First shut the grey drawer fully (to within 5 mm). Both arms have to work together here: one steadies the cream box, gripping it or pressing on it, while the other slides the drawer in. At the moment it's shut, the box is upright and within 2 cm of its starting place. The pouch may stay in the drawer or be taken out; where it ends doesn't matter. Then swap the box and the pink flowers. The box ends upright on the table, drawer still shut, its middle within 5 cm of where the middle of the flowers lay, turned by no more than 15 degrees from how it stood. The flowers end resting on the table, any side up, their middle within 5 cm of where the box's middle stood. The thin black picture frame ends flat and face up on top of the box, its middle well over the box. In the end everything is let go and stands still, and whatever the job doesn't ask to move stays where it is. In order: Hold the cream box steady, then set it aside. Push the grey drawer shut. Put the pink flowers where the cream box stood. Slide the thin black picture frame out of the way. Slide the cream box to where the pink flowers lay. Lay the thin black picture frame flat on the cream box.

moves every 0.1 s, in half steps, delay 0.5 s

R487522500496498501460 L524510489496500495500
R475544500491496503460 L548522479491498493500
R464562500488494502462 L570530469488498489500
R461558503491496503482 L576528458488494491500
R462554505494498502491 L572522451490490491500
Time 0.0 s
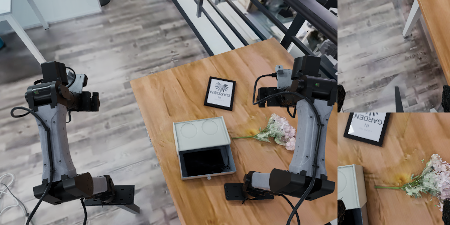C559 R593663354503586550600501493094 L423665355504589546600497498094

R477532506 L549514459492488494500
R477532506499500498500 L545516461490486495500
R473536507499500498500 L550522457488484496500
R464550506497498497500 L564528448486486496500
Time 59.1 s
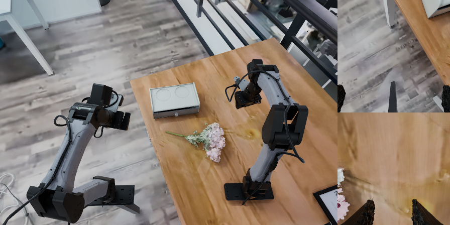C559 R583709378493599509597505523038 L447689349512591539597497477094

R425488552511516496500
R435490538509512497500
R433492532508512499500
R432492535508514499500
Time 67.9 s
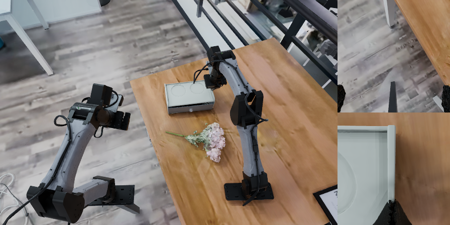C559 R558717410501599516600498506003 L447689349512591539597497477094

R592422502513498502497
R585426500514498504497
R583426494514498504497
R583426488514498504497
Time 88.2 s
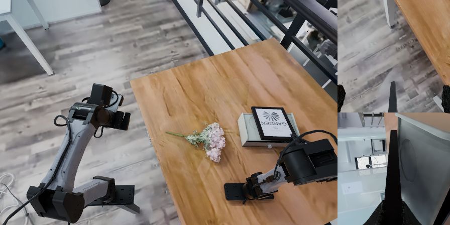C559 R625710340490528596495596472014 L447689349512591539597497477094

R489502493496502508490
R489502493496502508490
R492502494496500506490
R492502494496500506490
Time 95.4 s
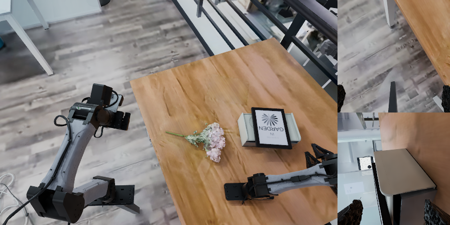C559 R647721329489526596494596473061 L447689349512591539597497477094

hold
hold
hold
hold
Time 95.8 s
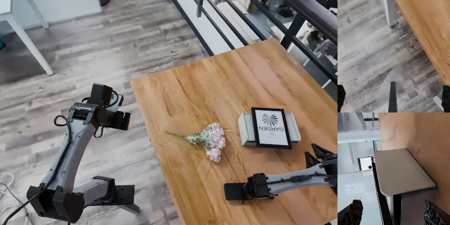C559 R647721329488526596492596473061 L447689349512591539597497477094

hold
hold
hold
hold
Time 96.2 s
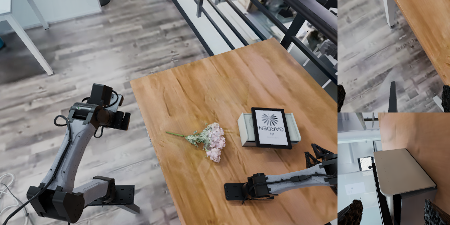C559 R647721329488526596492596473061 L447689349512591539597497477094

done
